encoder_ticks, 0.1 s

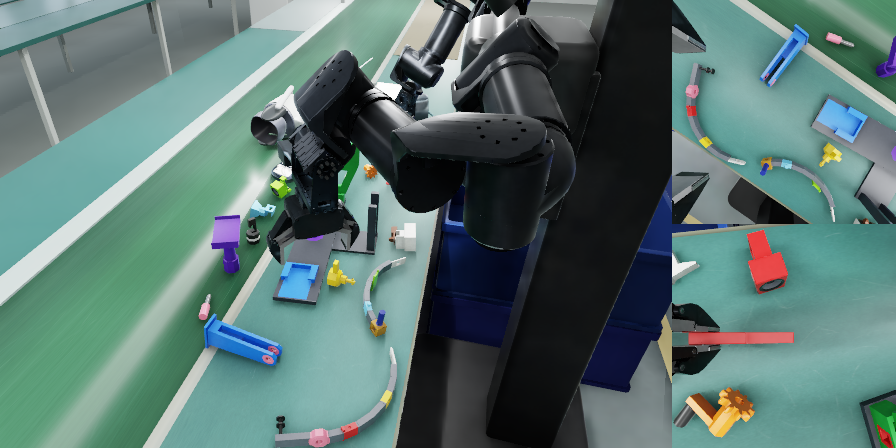R joints 66 -98 -10 -116 -24 21 22, 224 -393 48, 2 19 -98, 98 -17 -1, 12. L joints 51 80 47 -149 35 86 -48, 259 370 263, 6 -9 -99, -82 -58 0, 107. Camera 52 989 788, 21 -79 -57, -97 -26 0
2799,930,1931,727,1771,2290,2296,12,2628,2962,2588,353,2447,3021,1502,107

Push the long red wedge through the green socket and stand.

2805,846,1868,738,1716,2273,2319,0,2628,2962,2588,353,2447,3021,1502,107
